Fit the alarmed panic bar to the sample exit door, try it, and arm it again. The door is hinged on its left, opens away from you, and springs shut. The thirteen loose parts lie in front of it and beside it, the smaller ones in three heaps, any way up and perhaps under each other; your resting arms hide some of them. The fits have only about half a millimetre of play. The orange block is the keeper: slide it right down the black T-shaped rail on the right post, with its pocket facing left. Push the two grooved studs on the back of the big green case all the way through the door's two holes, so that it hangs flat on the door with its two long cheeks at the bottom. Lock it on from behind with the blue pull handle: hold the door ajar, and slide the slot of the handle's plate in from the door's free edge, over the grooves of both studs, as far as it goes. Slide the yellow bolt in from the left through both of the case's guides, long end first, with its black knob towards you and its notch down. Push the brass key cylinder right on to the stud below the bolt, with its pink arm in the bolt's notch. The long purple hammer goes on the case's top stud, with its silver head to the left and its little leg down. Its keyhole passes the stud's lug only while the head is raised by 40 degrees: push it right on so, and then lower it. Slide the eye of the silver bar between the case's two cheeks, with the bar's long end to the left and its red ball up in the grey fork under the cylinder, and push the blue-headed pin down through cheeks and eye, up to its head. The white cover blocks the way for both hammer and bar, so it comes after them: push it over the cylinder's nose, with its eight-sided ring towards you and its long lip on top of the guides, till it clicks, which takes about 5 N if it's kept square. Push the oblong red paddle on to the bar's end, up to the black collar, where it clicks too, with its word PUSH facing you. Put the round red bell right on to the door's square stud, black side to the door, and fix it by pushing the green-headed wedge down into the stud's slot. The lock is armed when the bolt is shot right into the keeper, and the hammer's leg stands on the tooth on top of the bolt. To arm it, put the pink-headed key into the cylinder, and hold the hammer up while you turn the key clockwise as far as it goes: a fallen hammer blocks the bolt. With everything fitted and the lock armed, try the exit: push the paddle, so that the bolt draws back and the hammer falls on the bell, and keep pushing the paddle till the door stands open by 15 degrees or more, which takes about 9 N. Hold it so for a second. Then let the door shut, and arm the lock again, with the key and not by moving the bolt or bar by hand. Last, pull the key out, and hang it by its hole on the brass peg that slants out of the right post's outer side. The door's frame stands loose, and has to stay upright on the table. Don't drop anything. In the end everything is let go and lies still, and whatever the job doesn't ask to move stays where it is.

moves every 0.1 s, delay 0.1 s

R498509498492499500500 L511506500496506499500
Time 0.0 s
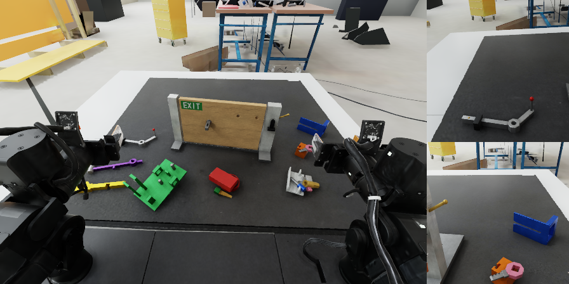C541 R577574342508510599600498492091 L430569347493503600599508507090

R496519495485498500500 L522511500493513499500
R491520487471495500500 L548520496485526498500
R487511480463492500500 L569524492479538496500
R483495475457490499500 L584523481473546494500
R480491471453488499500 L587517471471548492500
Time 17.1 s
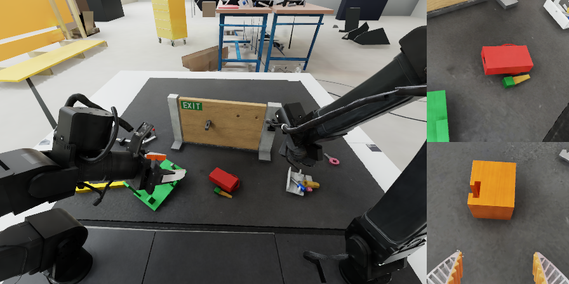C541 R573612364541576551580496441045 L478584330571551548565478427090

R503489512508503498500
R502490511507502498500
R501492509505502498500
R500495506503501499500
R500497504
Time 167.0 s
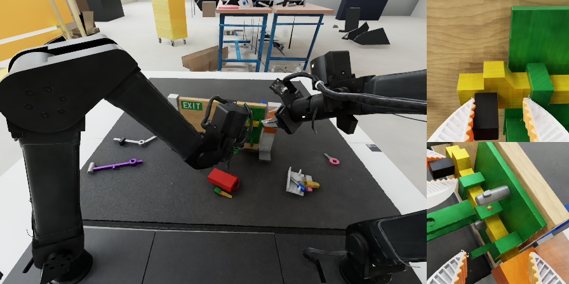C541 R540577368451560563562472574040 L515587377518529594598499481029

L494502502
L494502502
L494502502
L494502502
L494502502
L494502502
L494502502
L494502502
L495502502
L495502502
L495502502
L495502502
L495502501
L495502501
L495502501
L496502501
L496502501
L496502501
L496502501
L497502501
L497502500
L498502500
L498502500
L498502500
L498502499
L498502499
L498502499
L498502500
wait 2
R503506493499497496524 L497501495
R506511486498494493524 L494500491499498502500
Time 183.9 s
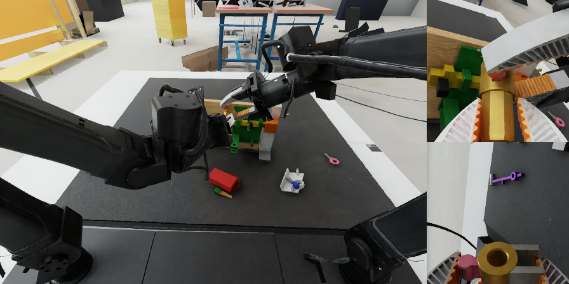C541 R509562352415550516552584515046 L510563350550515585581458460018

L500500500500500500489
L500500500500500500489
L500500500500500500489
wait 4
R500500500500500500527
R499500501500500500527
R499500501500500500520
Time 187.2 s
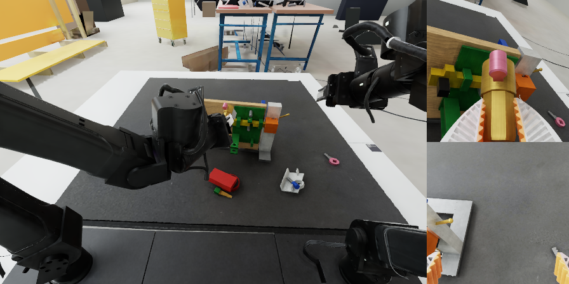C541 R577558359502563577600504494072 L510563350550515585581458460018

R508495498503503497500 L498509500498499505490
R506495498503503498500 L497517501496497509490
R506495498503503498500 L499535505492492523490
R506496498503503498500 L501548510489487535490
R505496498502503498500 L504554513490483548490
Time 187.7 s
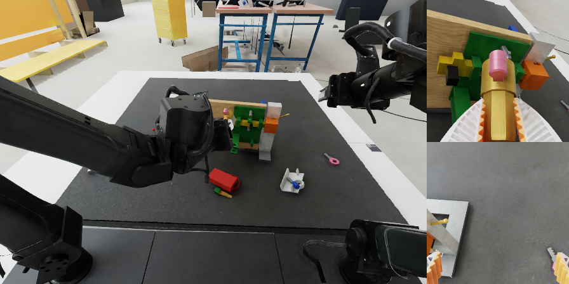C541 R578557358504563578600502493072 L511569351546524586587466464018

R504497499 L504556510491482557490
R502498500 L504548506495483557490
L503539504499485556490
L502526502503489545490
L504517502505492536490
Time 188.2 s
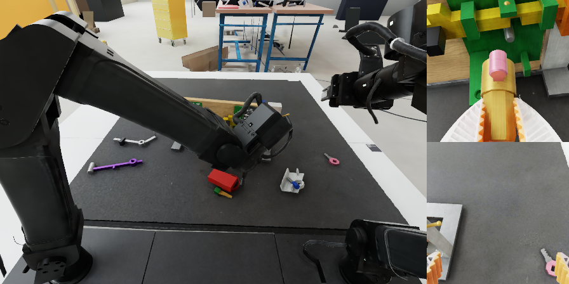C541 R579557358507562578600500491072 L525588356509550586595521478018

L501510507505494523490
L502505513506495514490
L498504517505496509490
L496504520505496506490
L492503520505496505490
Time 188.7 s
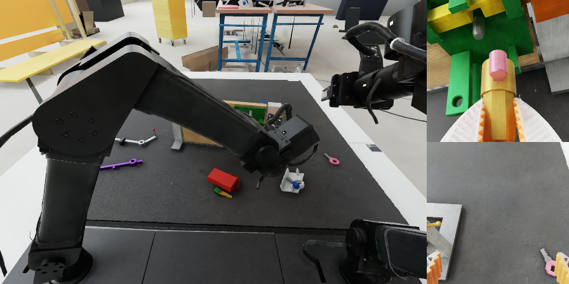C541 R579557358507562578600500491072 L530593359501550587591535478018

L490502518504495504490
L492499511504496504490
L494499506504496503490
L495498504504497503490
L494498504504497503490
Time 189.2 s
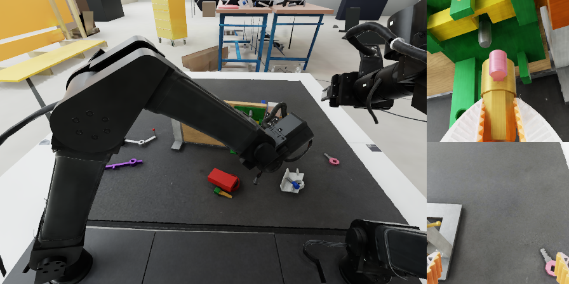C541 R579557358507562578600500491072 L529594363499549587591537480018

L494498504504497503490
L494498503504496503490
L494498503503496502490
L495498503503497502490
L496498501
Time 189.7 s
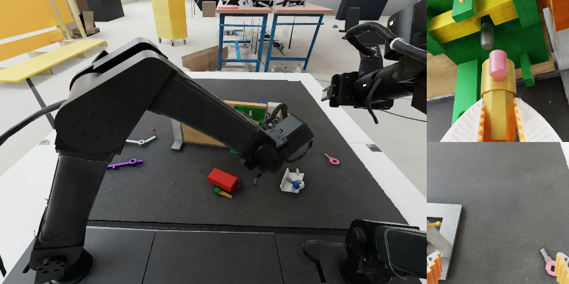C541 R579557358507562578600500491072 L529593363497547588591538482018

L496499500
L498500500
hold
hold
hold
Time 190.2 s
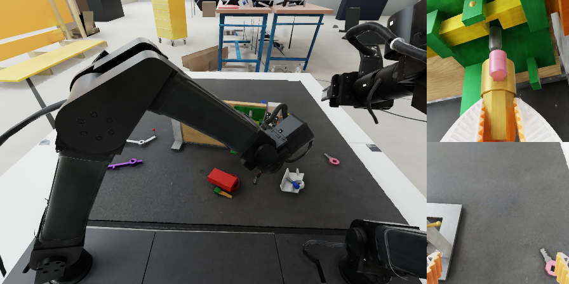C541 R579557358507562578600500491072 L528593364496546589590540484018

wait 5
L499501501
L499501502
L499501504500499500490
L499501505
L501501506
L501501506
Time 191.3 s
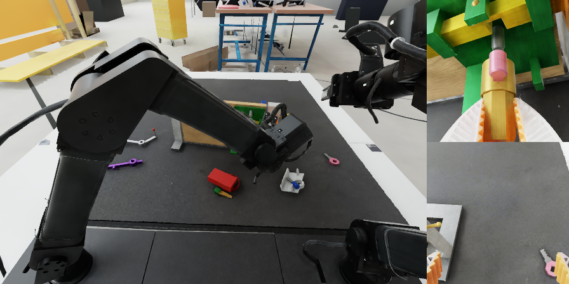C541 R579556358507561579600500491072 L527593365495546589590540485018

L502500506
L502500506
L502500505
L503500504
L503500503
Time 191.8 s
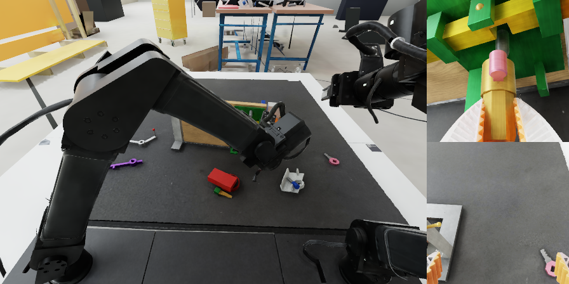C541 R579556358507561579600500491072 L527593366493546589591540486018

L504500502
L504499502
L504499502
L504499502
L503500501
L503500501
L503500500
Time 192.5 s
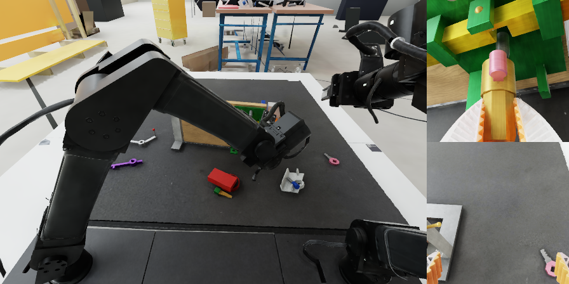C541 R579556358507561579600500491072 L527593367494545589590541486018

L502500500
hold
hold
hold
hold
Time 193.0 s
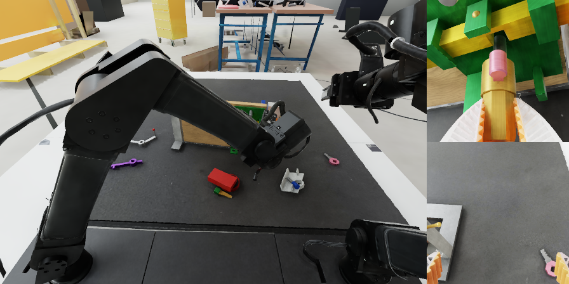C541 R579556358507561579600500491072 L528593367495546589591540485018

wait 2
L500500500
L500500501
L500500502
L501500503
L501500504
L502500504
L503499505
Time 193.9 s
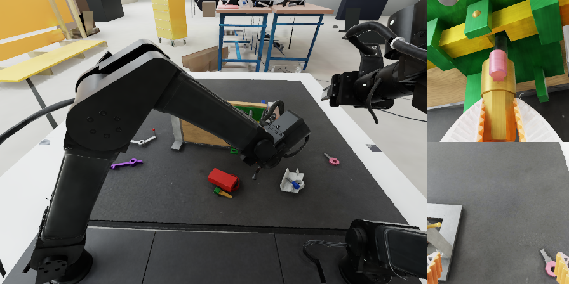C541 R579556358507561579600500491072 L527593368494546589591540485018

L504498505
L504497507501500499490
L504497509
L503496509
L501497509
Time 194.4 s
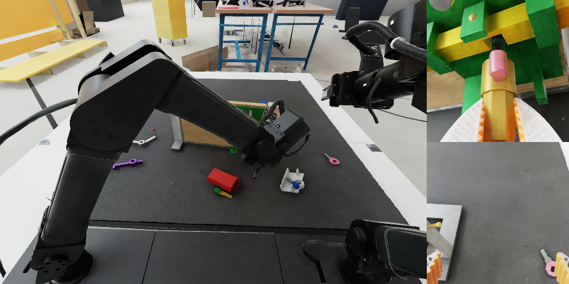C541 R579556358507561579600500491072 L528593369494546589590540485018

L500498505
L500498503
L500498502
L500498502
L500499502
L500499502
L500499502
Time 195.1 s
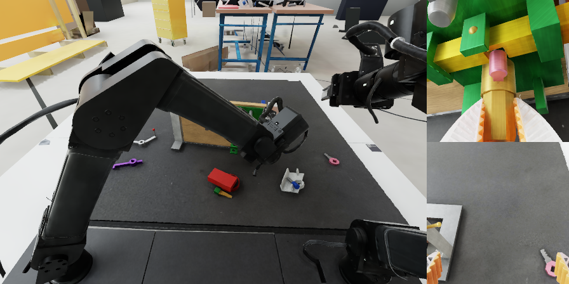C541 R579556358507561579600500491072 L528593370495546589591539485018

L500498501
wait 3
L500498502
L501497503502499499490
L501496507
L501495510502499498490
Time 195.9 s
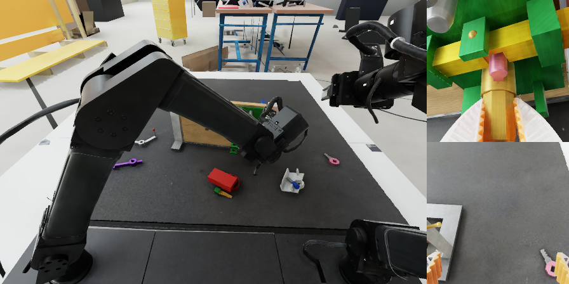C541 R579556358507561579600500491072 L528593371495546589591539485018

L500494511502498498490
L500494511502498498490
L499495508
L499495506
L500497503501500500490
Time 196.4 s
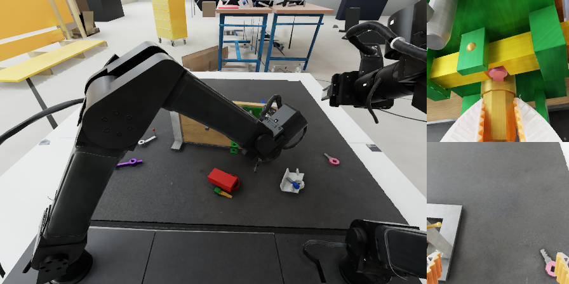C541 R579556358507561579600500491072 L529593373495545589591539486018

L501499500
L501499499500500500490
L501500498
L501500498
L501500498
L501500498
L501499498
L501500498
L501500498
hold
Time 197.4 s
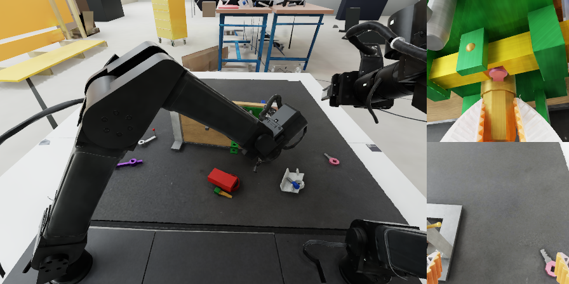C541 R579556358507561579600500491072 L529593373495545589591540485018

L501500499500500500515
L501500500500500500515
L500500500500500500513
L498504498
L497506498
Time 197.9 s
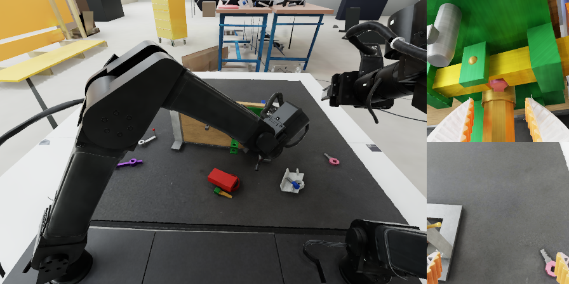C541 R579556358507561579600500491072 L530591374495544589591539486032

L497506498
L497506498
L498506498
L497506498
L497506498
L498505498
L500502499
hold
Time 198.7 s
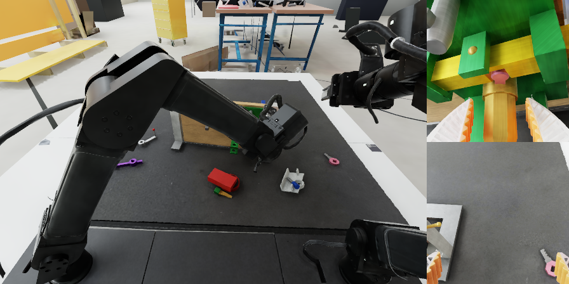C541 R579556358507561579600500491072 L529593373494545589591540486032

hold
R506501498500502500500 L498501495499500501500
R512501496500504500500 L495500490499499502500
R528501493500510500500 L494495481
R541501489500515500500 L495488472
R545500488500517500500 L503480468500501498500
R542500487501516500500 L508471470502503492500
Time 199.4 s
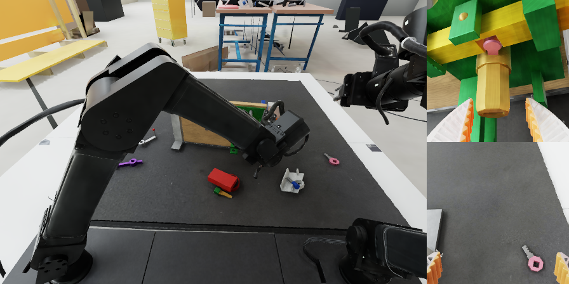C541 R591557356519562576597500476072 L529596367494547588590541484032

R528500491501511500500 L505469474502507485500
R518500493501507500500 L501471476502511479500
R508500497 L494480471500517474500
R504500498 L493486465499522471500
R502500499 L489491458498526471500
